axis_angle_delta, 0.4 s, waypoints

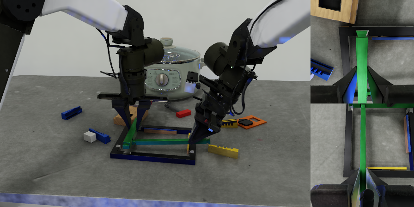R 271 -69 45, 2 49 -87, 100 -5 -1, 10. L 330 75 38, 1 -1 -100, -5 -100 1, 16. Camera -338 -46 368, 93 9 -37, 10 -99 0

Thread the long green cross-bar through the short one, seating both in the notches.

right position: -0.4 -0.7 -0.9; rotation: 1.00 -0.06 0.00 3.6; gripper: 0.0
left position: -0.1 0.1 -0.1; rotation: -0.22 0.97 0.00 0.6; gripper: 0.0
